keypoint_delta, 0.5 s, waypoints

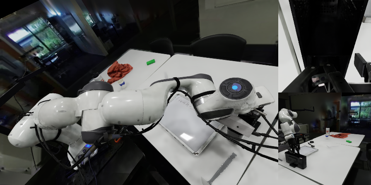R 279 604 331, 34 90 28, -62 -1 78, 40. Camera 703, -27 64 72, 92 39 0

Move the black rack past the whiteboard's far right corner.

R500471502503501495497501501
